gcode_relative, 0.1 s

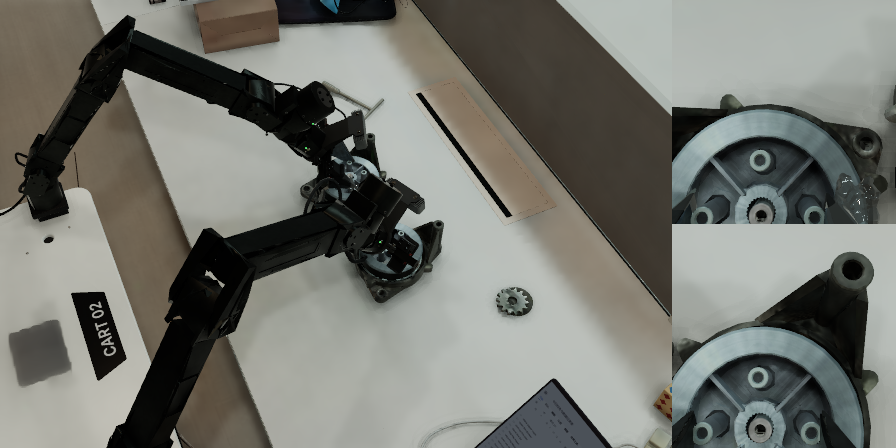R 527 -91 68, 55 25 -80, 38 -92 -2, 63. L 531 87 69, 59 -25 -77, -39 -92 0, 63. Camera 96 -806 1182, 26 56 -79, 91 -42 0

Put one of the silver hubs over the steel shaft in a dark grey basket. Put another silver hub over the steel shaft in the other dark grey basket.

T1 G91 G1 X-0.1 Y-0.3 Z0.3 A0.1 B0.0 C-3.1 S22.2
T2 G91 G1 X0.0 Y0.1 Z0.0 A0.0 B-0.1 C-3.1 S21.1
